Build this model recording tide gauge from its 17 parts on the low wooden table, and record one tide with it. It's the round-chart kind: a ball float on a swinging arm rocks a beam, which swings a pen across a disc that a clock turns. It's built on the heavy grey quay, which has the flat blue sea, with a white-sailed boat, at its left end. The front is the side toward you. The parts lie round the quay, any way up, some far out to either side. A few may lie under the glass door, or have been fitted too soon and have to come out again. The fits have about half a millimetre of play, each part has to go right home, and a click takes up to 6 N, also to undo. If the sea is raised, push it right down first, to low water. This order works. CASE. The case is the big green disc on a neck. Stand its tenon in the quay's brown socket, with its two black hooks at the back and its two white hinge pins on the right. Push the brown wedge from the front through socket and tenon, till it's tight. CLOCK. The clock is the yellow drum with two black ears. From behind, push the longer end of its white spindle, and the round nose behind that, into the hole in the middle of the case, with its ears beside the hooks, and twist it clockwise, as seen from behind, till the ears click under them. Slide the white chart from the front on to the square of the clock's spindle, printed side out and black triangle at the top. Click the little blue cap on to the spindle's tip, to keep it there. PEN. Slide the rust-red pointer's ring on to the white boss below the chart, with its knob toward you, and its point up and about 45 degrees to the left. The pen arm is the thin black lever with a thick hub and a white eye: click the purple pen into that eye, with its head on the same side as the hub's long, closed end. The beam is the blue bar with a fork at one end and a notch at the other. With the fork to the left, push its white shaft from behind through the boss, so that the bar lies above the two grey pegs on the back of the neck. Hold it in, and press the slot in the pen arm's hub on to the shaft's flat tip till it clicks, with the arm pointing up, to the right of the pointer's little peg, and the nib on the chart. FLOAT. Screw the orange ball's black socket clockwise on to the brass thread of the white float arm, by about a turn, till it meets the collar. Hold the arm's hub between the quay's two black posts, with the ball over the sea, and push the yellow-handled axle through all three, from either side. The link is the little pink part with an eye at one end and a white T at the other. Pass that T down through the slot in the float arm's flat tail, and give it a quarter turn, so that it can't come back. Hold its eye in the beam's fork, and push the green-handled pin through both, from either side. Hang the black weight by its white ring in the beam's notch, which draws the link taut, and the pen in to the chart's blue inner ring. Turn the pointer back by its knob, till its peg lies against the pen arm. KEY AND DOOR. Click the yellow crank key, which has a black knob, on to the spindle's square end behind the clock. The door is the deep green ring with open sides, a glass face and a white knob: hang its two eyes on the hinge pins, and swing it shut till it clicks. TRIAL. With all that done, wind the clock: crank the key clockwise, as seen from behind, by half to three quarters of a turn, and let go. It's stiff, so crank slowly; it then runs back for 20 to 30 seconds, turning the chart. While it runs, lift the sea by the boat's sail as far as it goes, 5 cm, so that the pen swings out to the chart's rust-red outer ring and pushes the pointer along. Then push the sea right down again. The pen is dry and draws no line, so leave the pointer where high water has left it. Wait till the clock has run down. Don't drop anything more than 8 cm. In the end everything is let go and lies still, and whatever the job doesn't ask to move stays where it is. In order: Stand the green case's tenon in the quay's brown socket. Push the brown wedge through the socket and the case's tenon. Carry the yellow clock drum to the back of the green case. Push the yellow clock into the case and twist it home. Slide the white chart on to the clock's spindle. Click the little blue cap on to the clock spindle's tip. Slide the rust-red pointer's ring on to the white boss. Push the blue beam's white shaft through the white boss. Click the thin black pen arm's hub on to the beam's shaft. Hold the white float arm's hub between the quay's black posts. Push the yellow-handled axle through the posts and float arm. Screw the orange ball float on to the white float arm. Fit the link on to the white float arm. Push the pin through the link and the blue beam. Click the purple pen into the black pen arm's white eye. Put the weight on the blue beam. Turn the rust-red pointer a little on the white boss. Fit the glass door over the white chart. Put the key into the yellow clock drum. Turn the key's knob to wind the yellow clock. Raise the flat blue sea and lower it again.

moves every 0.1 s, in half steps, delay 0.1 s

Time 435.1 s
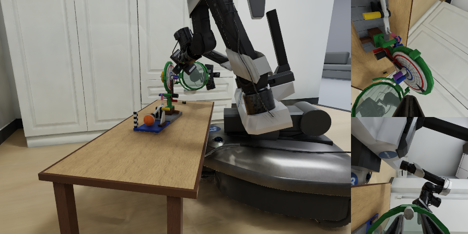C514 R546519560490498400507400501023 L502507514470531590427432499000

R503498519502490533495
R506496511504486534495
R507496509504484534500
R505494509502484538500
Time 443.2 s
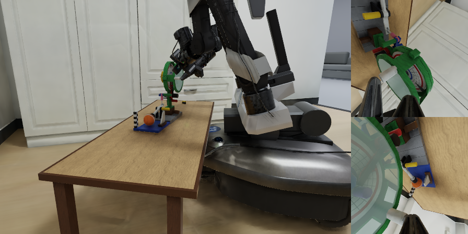C514 R507521515430560462568541439000 L502507514470531590427432499000

R487498506499506502500
R486498507
R488496508
R489496506
R489498506
R489498506
R491496507
R491496507
R491496507
R491496507
R491496507
R491498507
R491498507
R491498507
R504496501499502502500
R519498497500498500500
R529502503503494499514
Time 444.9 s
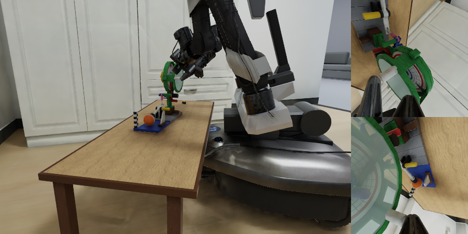C514 R507521514429560463567541438000 L502507514470531590427432499000

R537506510505490498506
R541514532511484494505
R542522551517478490500
R529516540512484492500
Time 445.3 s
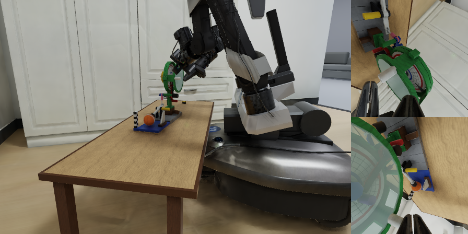C514 R511523519431562463570543443005 L502507514470531590427432499000

R527514545511486494500
R535520553514480491500
R538524561517480490500
R534522565517480490507
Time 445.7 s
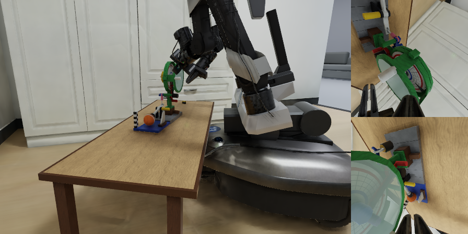C514 R515526528437569463577546455006 L502507514470531590427432499000

R535522568517480490507
R535522570515482489500
R534522572515482489500
R532524575518482488500
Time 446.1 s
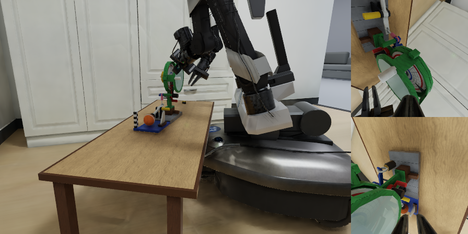C514 R519530541446576464584547472013 L502507514470531590427432499000

R529524572517484490500
R528522571517484490507
R529526574518482488507
R526524571515484489500
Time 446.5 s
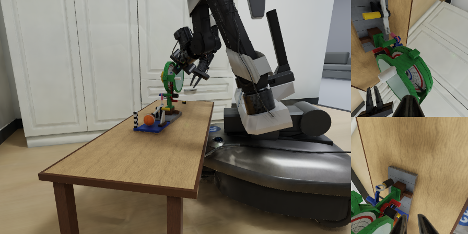C514 R523534554454582468588546490017 L502507514470531590427432499000

R522524574515486489505
R522526575516484487500
R519524572516486487500
R512524572515488489500
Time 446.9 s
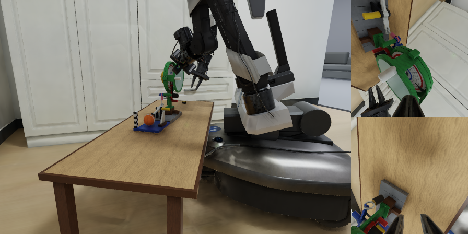C514 R526539568462588473591541508023 L502507514470531590427432499000

R514526572515486489500
R515528571514486486500
R515528571514486486500
R510528571514486486500
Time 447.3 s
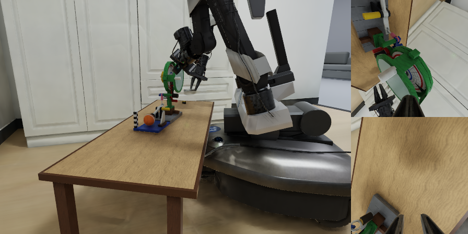C514 R526543582468593481590536524023 L502507514470531590427432499000

R512528567512486486500
R508528566512486486500
R507528568512486486500
R506528567512486487500
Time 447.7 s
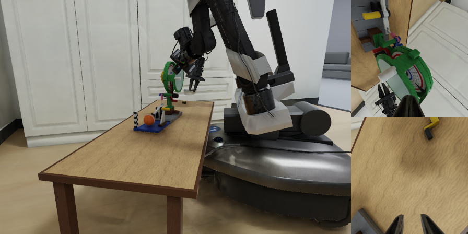C514 R525546596475596490588527539023 L502507514470531590427432499000

R506530567512486487500
R504530566512484487500
R500530565512484487500
R499530562512486487500
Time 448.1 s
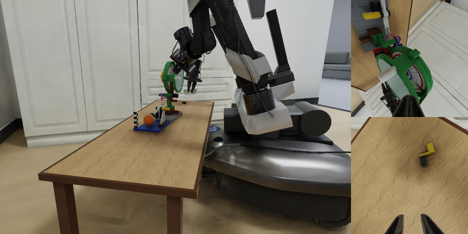C514 R523550612480598500584517552023 L502507514470531590427432499000

R500532560512484487500
R500530554509484488500
R503524531504490491500
R504522523501492492500
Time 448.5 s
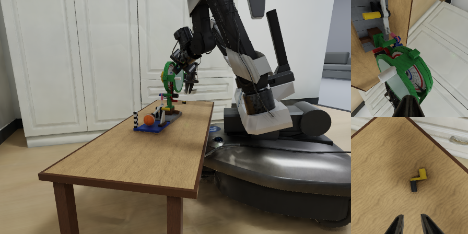C514 R521554625484598509579507562023 L502507514470531590427432499000

R503520519501490492500
R501518518503492493500
R503516510500492494500
R503514503498492495500
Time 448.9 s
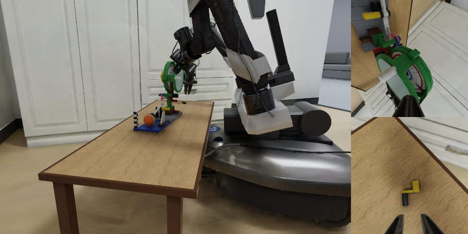C514 R520556632487598514576501565023 L502507514470531590427432499000

R502512501498494495500
R503512499498494495500
R501512496498494495500
R501512496498494495500
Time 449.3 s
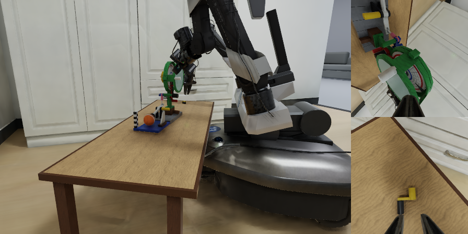C514 R519557636488598517574498567023 L502507514470531590427432499000

R502512494496494494500
R504510489495496496500
R506508485494496498500
R505506483494496498500
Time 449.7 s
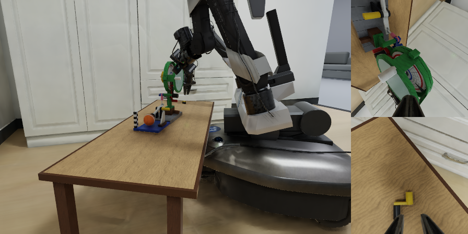C514 R519558638489598518573496568023 L502507514470531590427432499000

R503506482494496498500
R504506480493496497500
R504506480493498497500
R504504484
R502504490
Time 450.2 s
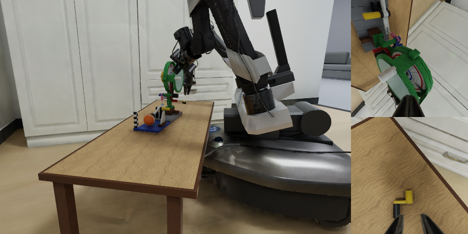C514 R519558637489598517572496569023 L502507514470531590427432499000

R500502494
R502502494
hold
hold
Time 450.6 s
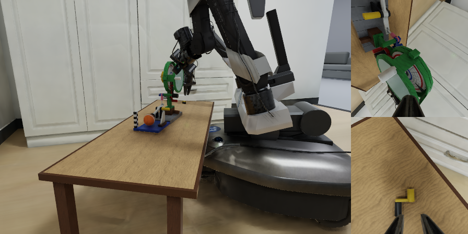C514 R519559636489598516572496569023 L502507514470531590427432499000

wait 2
R489520511
R482536519
R480544522501500503500
R489532517
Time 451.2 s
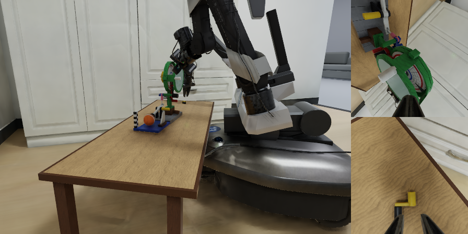C514 R518562638489598516572497569023 L502507514470531590427432499000

R495528513
R492524514
R490524513
R493520512
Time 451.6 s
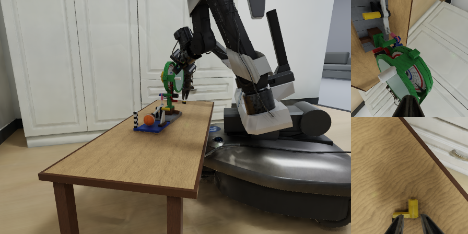C514 R516567639489598516572497569023 L502507514470531590427432499000

R494516510
R494514510
R494516509
R496516509
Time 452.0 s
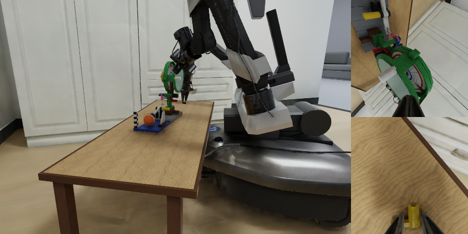C514 R516570640489598516572497569023 L502507514470531590427432499000

R497512507
R498506506500500500476
R496502505502500501476
R496500505502500501487
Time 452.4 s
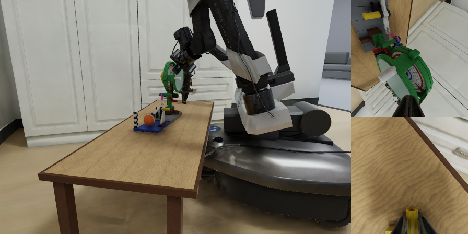C514 R515572641489598515572497569013 L502507514470531590427432499000

R498500506502500501487
R498498506502500501487
R499500504
R499500504
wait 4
R493480497499494502490 L490496503496510511500
R487460490497490503490 L483492506491520522500
R473462481495480507490 L472486506491522527500
R458470475496472511490 L473486504491522527500
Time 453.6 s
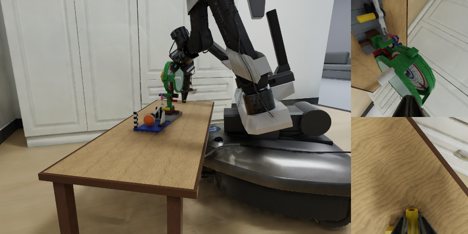C514 R514569640488598514568498573013 L502507515477532592434426510000

R455484467493466512490 L473488504490522526500
R453492462493462512490 L474488505490522526500
R454496460495462513490 L474488505490522526500
R454498458492462514490 L475490503490524526500
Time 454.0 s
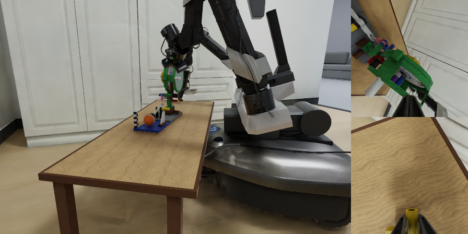C514 R506567635478597507549505587013 L498505516487536592452416526000

R458496455492462514490 L475492503490524524500
R459496458495462513490 L475494503489522523500
R460494454495462513490 L476496506489524523500
R460492454496462516490 L480496507489524523500
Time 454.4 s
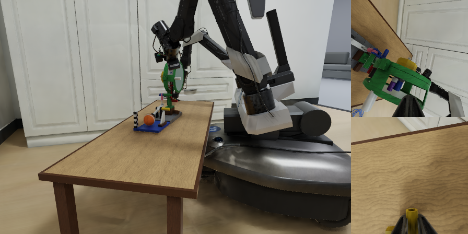C514 R498566628468595497524511596013 L494503517497541591475412539000

R460492454496462516490 L479498504489524523500
R463492453496464516490 L481498505489524523500
R465490452496464516490 L481500505489524523500
R466490450498462516490 L483500506489524523500
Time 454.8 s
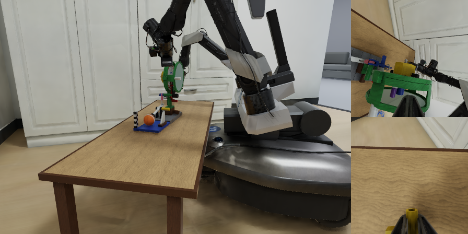C514 R491564621460591486497514599013 L491502518505549587499413549000

R465488452497464518490 L483502504489524523500
R466486450497464518490 L481504503488522525500
R470486451499464519490 L485504505486522525500
R471484450499464519490 L488504508487524523500
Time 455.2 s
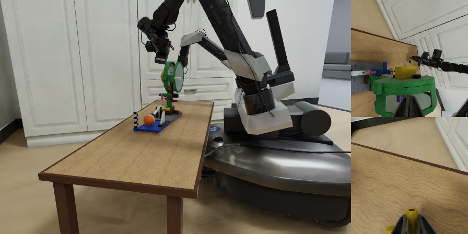C514 R484562613454585475471512595013 L489502518510557582524419553000

R472484450499464519490 L490502509489526523500
R472482450498464521490 L492504510489528523500
R475482449498466521490 L494506509489526523500
R477482450500466522490 L494508509489526523500
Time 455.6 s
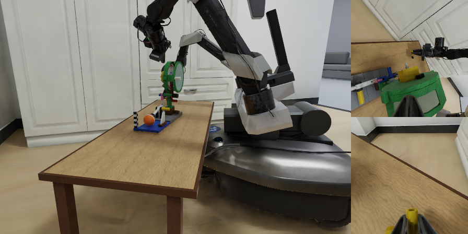C514 R479558604450578463447506585013 L486501519513565575548430553000

R478482448500466522490 L495508507487526523500
R478480448499466523490 L493506508487526523500
R480480447499466523490 L494508509489526523500
R482478448499468523490 L496510509489526523500
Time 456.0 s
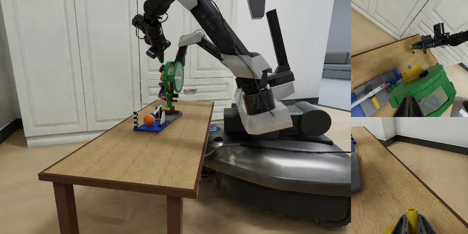C514 R475555596448571452429494570013 L484501519513573567569445547000

R484478448499468523490 L499510508489526523500
R484476448499468525490 L499508508489526523500
R486476449499470525490 L500508506489526523500
R488478448500470526490 L499508508488526525500
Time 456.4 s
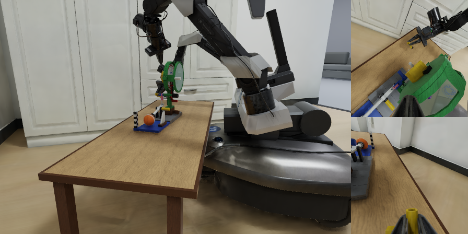C514 R472551587447562442418480553013 L483502520510581558585462537000

R490476449500470526490 L499510508488526525500
R492474449498470527490 L499508508489528523500
R492474449500470528490 L500508506489526523500
R494474450500470528490 L499510508489526523500
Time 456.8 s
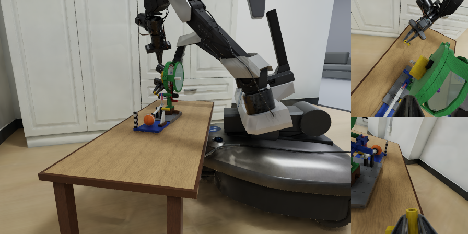C514 R470546579449552432414463535013 L482503520504586550596482523000

R497474449497472529490 L503510508487526523500
R498474452497472529490 L501510509489526523500
R500474452499472530490 L504508506492516514500
R500474452500474528490 L505504504499506504500
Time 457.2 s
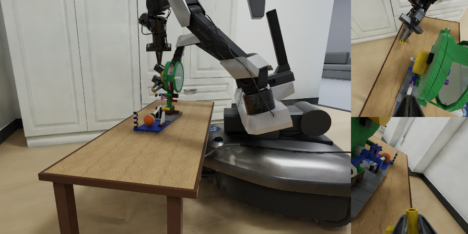C514 R468541571453542423419444519013 L482504521498590543600499507000

R502472451497474529490
R504470452496474531490
R505472455496474531490
R505472455496476531490
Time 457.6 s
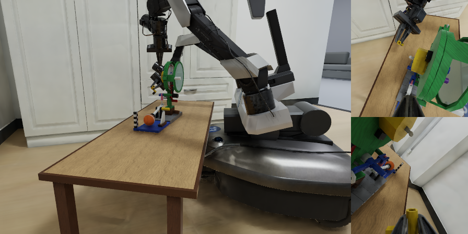C514 R469536564459532415431428506013 L482505521498591542600500506000

R507472455496476531490
R510472454496476533490
R509470456496478533490
R511472457496478533490
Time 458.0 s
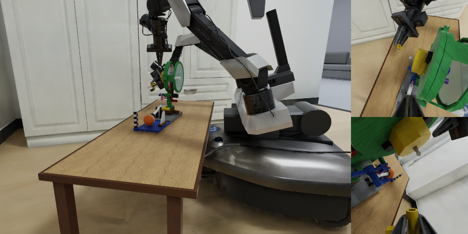C514 R470531556466522409450414498013 L482505521498591542600500506000

R513470458494478532490
R514470458494478532490
R516472461493478534490
R515472463492480531490
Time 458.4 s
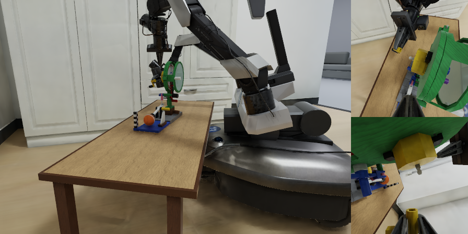C514 R472525550475512404473404495013 L482505521498591542600500506000

R510482474495488517490
R511486477496490516490
R513482477494488519490
R513482477495488517490
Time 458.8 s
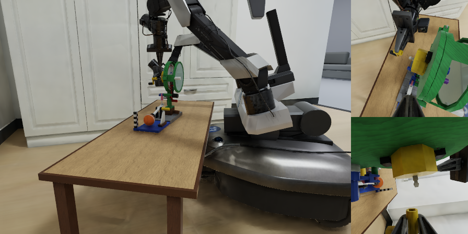C514 R474522546482506402489401496013 L482505521498591542600500506000

R509488482496492509490
R512490486496494505490
R515492489496494505490
R518492488497494503490
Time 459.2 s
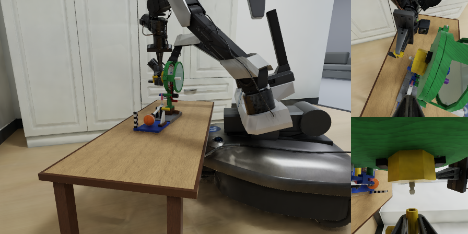C514 R475520543486503401497400498013 L482505521498591542600500506000

R518492488498496506490
R515490489499496504490
R512490492
R507492494
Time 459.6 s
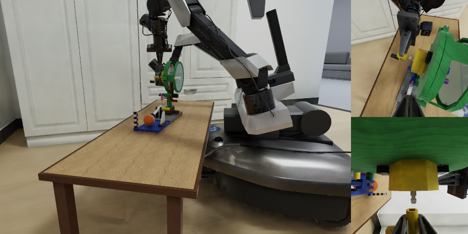C514 R477520542487502401500400498013 L482505521498591542600500506000

R506492496
R506494496
R504494495
R503496497
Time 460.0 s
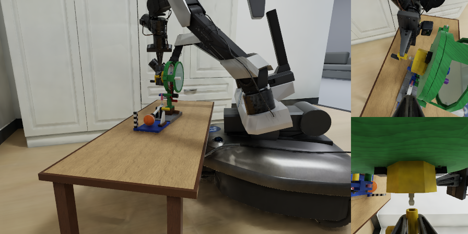C514 R477519542488501401500400499013 L482505521498591542600500506000

hold
hold
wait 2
R501504503498502499490
R502508505497504497490
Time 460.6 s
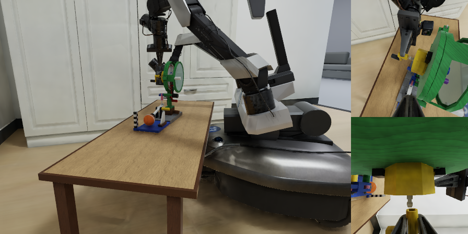C514 R478519542488501401500400499013 L482505521498591542600500506000

R503510503
R501510503
R499506502
R499504502
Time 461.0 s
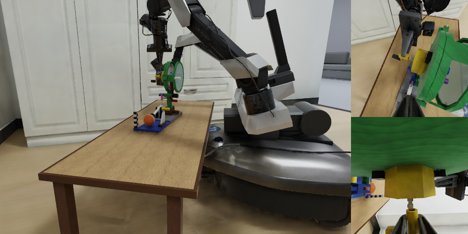C514 R478519542487500401499400500013 L482505521498591542600500506000

R499504502
hold
hold
hold
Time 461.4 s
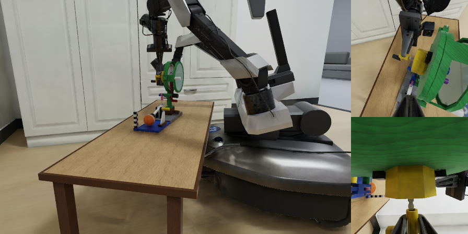C514 R478519542487500401499400500013 L482505521498591542600500506000

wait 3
R503498499
R509496495501500503490
R508496497
R503496497504500501490
R503498499
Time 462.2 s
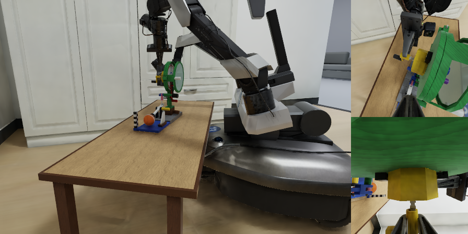C514 R479520542486501401500400499013 L482505521498591542600500506000

R503494499
R503496497
R503498497498500499490
R506500496496500499490
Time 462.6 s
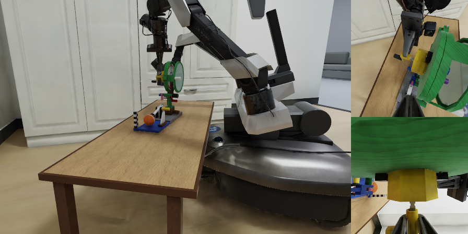C514 R479520542486502401499400498013 L482505521498591542600500506000

R506502496495498502490
R507504494495498502490
R507504494
R506504496
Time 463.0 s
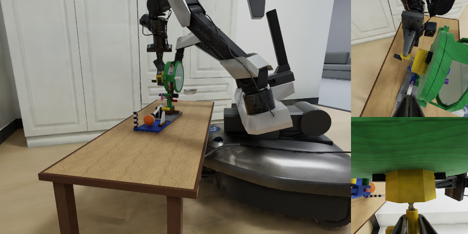C514 R479519542485499401500400501013 L482505521498591542600500506000

R505502498
R503500499
R503498499504500500490
hold
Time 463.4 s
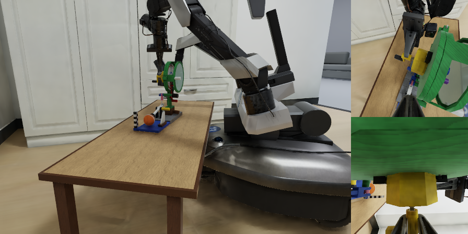C514 R480519541486499401501400501013 L482505521498591542600500506000

R501496498
R498496499
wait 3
R505500498
R510500496
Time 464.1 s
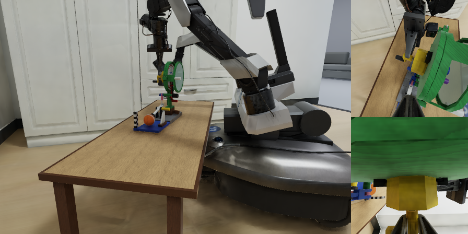C514 R481520541486500401500400500013 L482505521498591542600500506000

R510500497
R508500497
R505498498
R505500498
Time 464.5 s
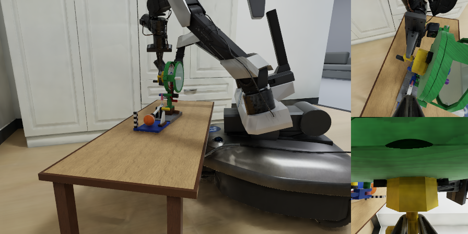C514 R481519541485501401501400499013 L482505521498591542600500506000

R505500498
R505500498
R505500498
hold
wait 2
